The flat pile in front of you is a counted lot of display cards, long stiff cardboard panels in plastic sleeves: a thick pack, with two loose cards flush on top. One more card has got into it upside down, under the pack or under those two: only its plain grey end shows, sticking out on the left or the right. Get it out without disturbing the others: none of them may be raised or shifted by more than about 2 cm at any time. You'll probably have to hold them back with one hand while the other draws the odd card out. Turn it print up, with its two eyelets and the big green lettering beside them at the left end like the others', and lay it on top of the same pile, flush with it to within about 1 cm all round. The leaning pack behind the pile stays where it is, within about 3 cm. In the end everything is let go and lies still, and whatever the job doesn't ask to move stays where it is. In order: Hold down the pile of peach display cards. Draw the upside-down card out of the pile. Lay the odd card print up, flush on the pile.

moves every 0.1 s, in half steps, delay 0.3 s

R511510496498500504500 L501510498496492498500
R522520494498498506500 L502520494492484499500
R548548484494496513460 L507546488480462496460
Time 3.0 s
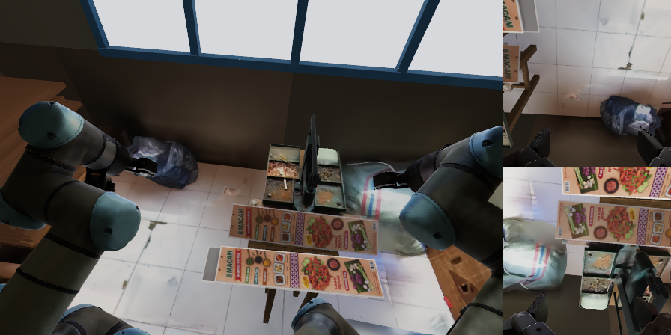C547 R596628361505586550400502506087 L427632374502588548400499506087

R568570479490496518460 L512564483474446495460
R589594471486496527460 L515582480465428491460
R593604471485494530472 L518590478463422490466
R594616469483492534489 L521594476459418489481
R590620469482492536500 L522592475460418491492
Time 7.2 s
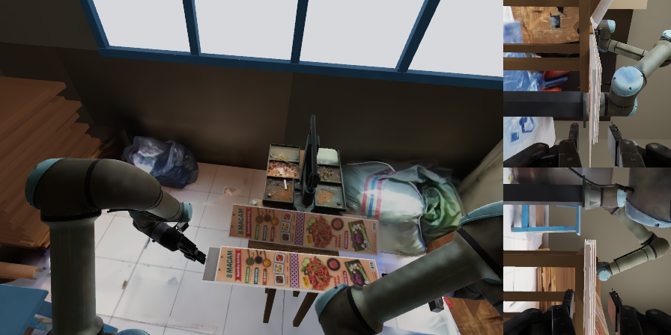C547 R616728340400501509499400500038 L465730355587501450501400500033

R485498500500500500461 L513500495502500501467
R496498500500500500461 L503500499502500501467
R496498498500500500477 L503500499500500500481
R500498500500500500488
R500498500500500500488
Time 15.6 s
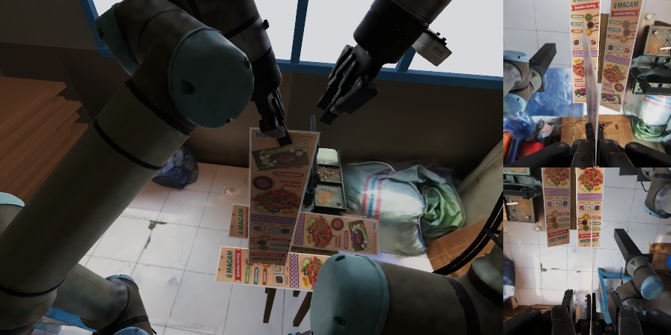C547 R534566350463593504491500400039 L521583351542591496509500600003

R496508500
R493516501
R484538502500500500494
R478552499500500500494
R474564500500500500494
R474562500
R478550501
R483536499
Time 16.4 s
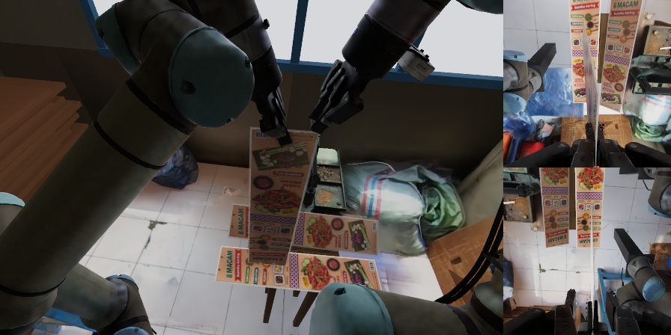C547 R532573351463593503491500400033 L521583351542591496509500600003

R491516500500500500466
R496506498500500500466
R498500499500500500466
R500500500500500500482
hold
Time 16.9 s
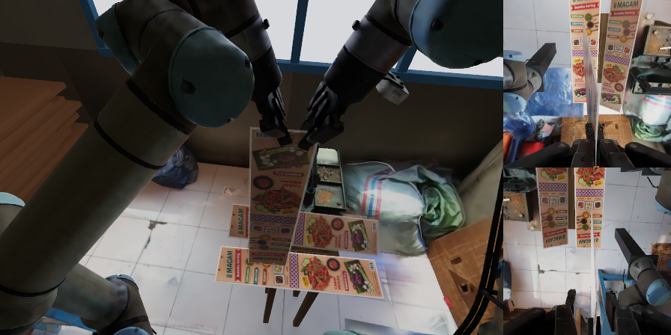C547 R528582351463593503491500400033 L521583351542591496509500600003

hold
hold
L501500498500500500528
L501500498500500500528
L496490498500500500528
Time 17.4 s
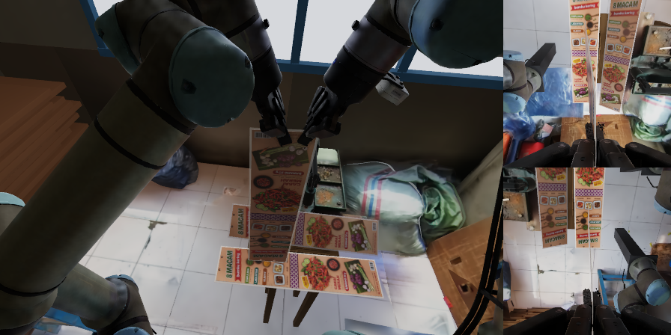C547 R528582351463593503491499400002 L521583352542591496509500600003

L488478502500500500517
R516500498500504504497 L470462504499500502505
R532500496500510509497 L456456507
R574506491500522520497 L430476511501500507540
R601512487500530526497 L416502513502500512540
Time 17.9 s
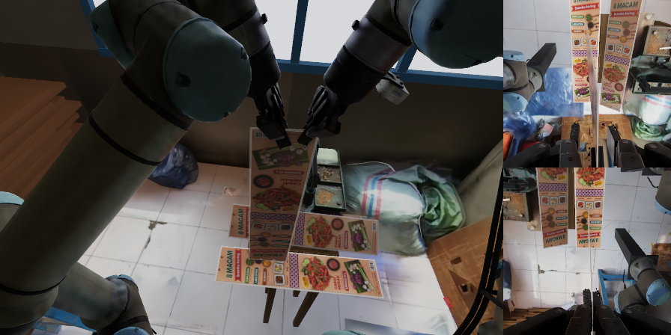C547 R528582351463593503491500400002 L520580351542591496509500600031

R633524484497540536497 L409548515503500519540
R642532483496544540497 L411574514503500519540
R650548482492546544497 L426604509502500520534
R647558483488546543497 L440612509503500519522
R638576484483544543497 L463624506501500518510
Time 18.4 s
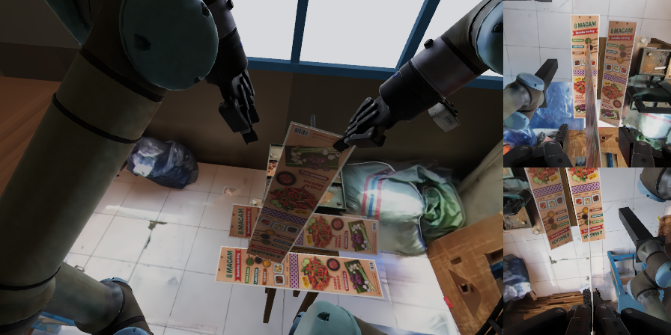C547 R549585349447584512470495405002 L503580354534594496509500600060

R633584486483542543497 L473626506502500516500
R624600486481538544497 L490630502502498516500
R618606488479536543497 L498630499503498514500
R607618490475534543497 L510630498503500514500
R600624491473532543497 L514630497501500513500
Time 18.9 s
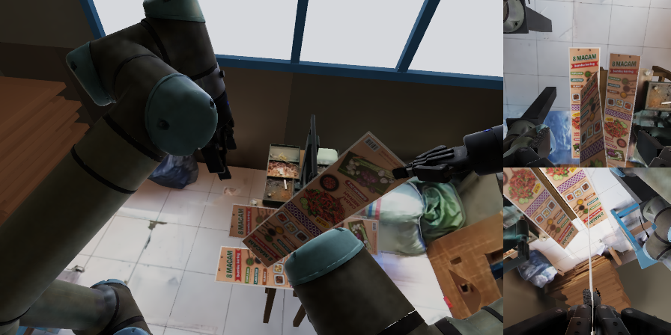C547 R581601345428565527445471422002 L492607355520598497509501600087

R587634490471528542497 L523628497502500512500
R580638491471526542497 L526628496502500512500
R569644493469524541497 L531626494502500510500
R562648492469522541497 L533626495502500512500
R552652492470518539497 L537626494500500509500
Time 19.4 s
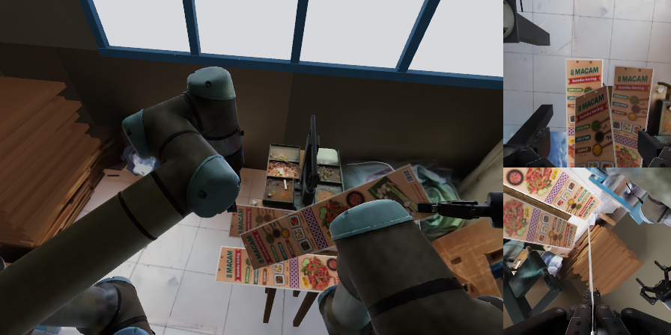C547 R604629343418545535443438446002 L495637354510599499509501600087

R545654491470516539497 L539624495500500511500
R533658490470512539497 L535604494501500507500
R526658490471510537497 L530584496501500507500
R515660485473508536497 L517550496
R512660481474508535497 L509530500
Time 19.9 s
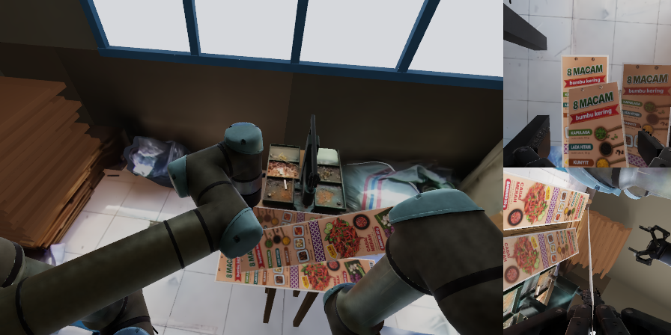C547 R618663341412527540460412473002 L503665353502600499509501600087

R505660474477508533497 L502510501
R500658470479508532497 L502506501
R495640465485506529497
R494622465491504525497
R494582473495504515497
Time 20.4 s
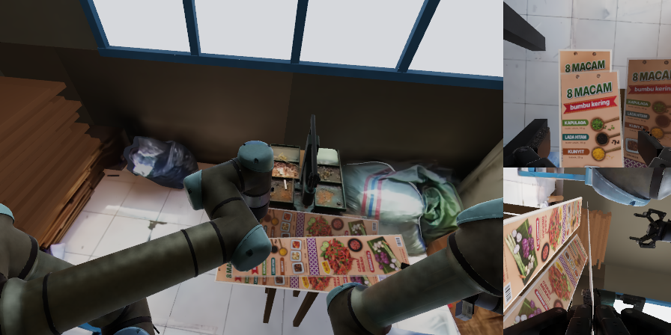C547 R621700337410511542485401494002 L507674352500600499509501600087

R494554480498502510497
R495520491
R498508495
hold
hold
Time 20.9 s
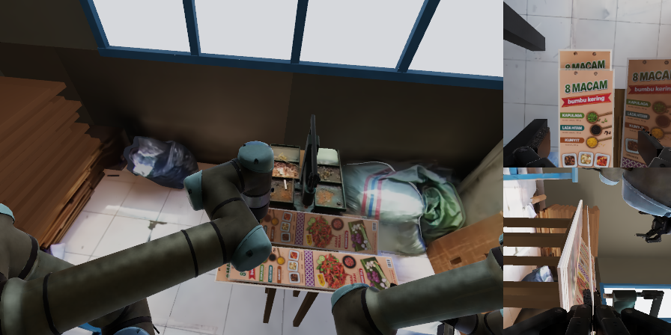C547 R620721331411500545499400500002 L507674352500600500509500600087

R500508500
R500514500
R500526500
R500530500
R500524500
R500514500
R500504500500500500514
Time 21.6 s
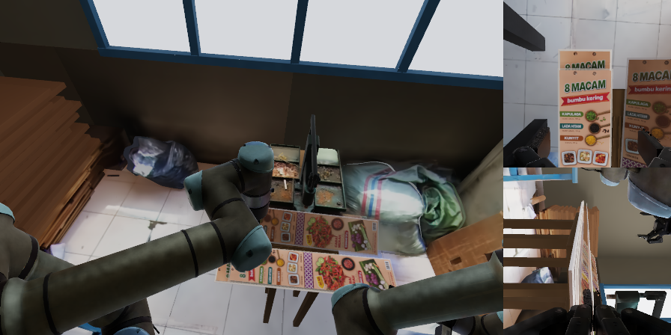C547 R620725331411500545500400500002 L507674352500600500509500600087

R500502500500500500511
R516500503500500500511
R535502504
R558502523
R564504539
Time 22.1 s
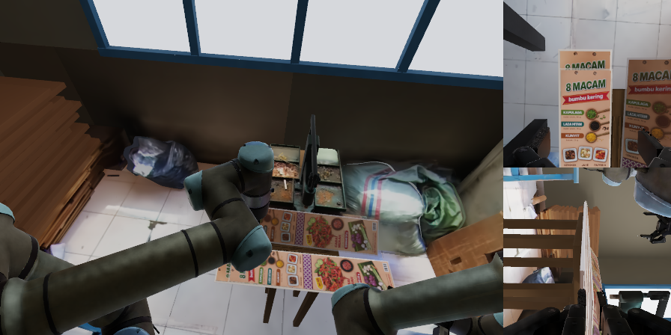C547 R620727331411500545500400500013 L507674352500600500509500600087

R549504554
R531506555
R511502535
R506502516
R491500500500500500486
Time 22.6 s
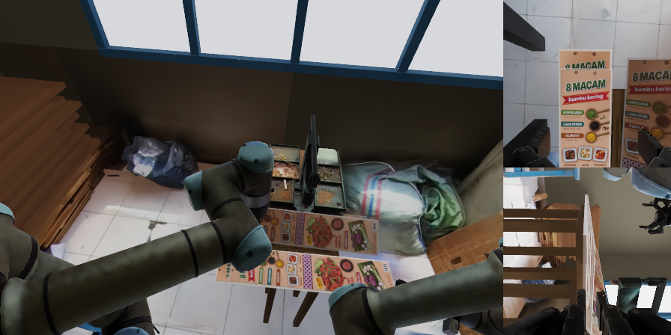C547 R632728338411500545500400500013 L507674352500600500509500600087

R482500501500500500486
R466500503500500500486
R456498505
R449498506
R447498506
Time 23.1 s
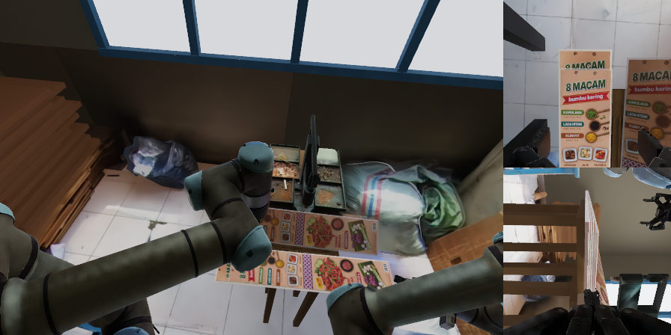C547 R631728341411500545500400500001 L507674352500600500509500600087

R452500505
R457500503
R472500503
R484498502
R495498502
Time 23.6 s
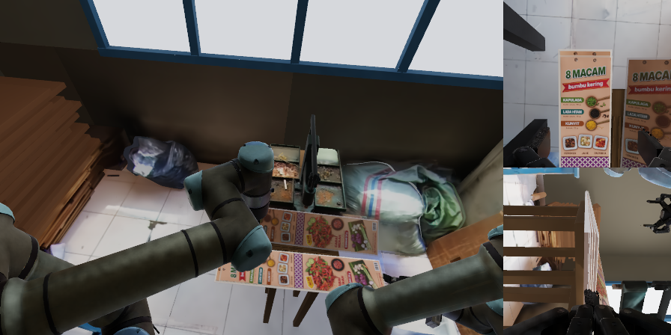C547 R620728342411500545500400500000 L507674352500600500509500600087

R497498501
R498500499
hold
R509496500
R520494498
R538478497500500500540
R550464496500500500540
R553440494500500500540
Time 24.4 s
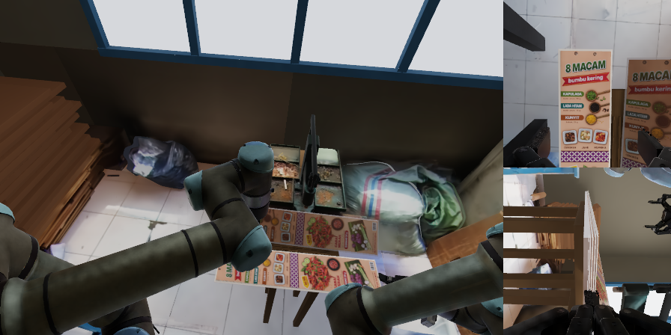C547 R618728343411500545500400500000 L507674352500600500509500600087

R548426495500500500539
R530430496500500500526
R518442499500500500514
R507468499
R504482500
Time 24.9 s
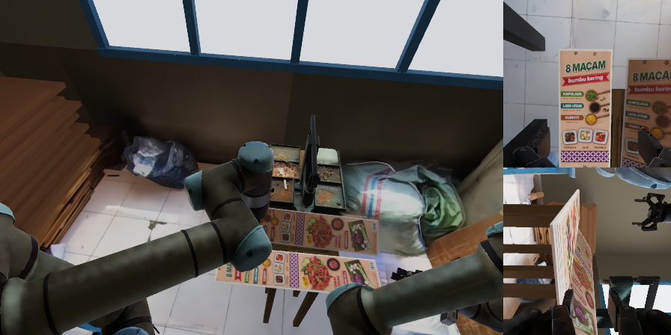C547 R628717342411500545500400500044 L507674352500600500509500600087

hold
hold
hold
hold
hold
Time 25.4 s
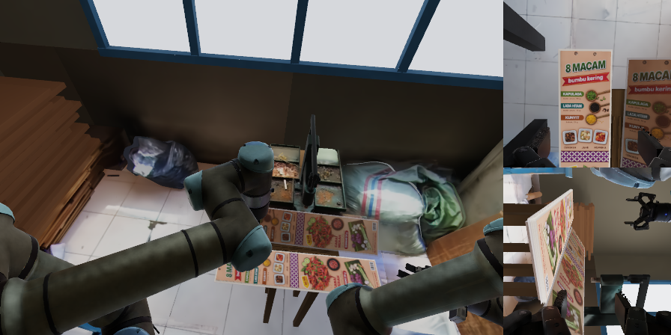C547 R629711342411500545500400500052 L507674352500600500509500600087

hold
hold
hold
hold
hold
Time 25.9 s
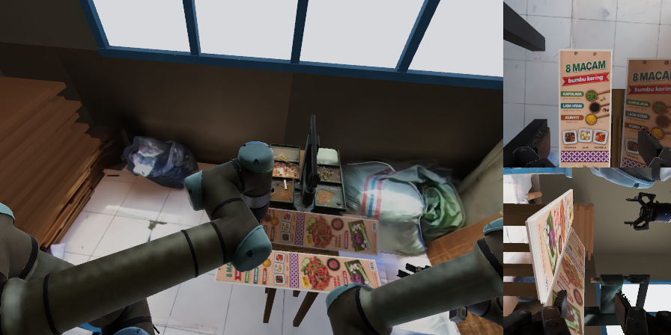C547 R629711342411500545500400500052 L507674352500600500509500600087

hold
hold
hold
hold
hold
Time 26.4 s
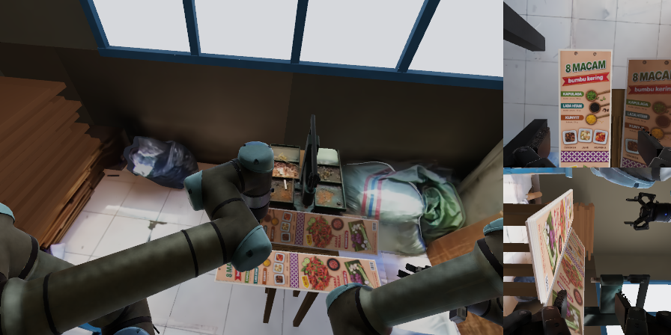C547 R629711342411500545500400500052 L507674352500600500509500600087

done
